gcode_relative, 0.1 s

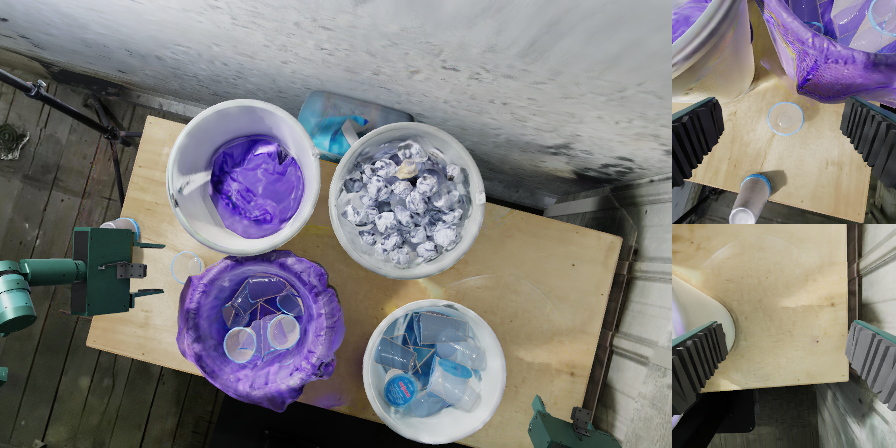R 446 -458 274, 28 0 -96, -4 -100 -1, 80. L 476 367 266, 15 -50 -86, -96 -27 0, 80. Camera 623 47 1384, 4 1 -100, 30 -96 0

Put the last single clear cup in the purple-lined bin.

T2 G91 G1 X-0.6 Y0.3 Z-27.4 A0.0 B-0.2 C-0.9 S79.6
